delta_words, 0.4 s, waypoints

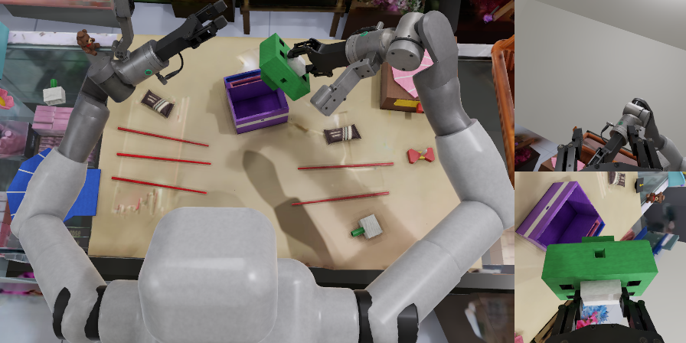R 84 822 507, -66 69 29, -63 -72 29, 44. L -73 679 517, 86 -42 29, 7 -45 -89, 56. Camera 1040, -1 95 31, 100 1 0

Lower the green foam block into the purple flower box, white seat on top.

R left 71 down 20 near 15 tipaway 10 ccw 12 tipright 19 close 13 L right 0 open 1
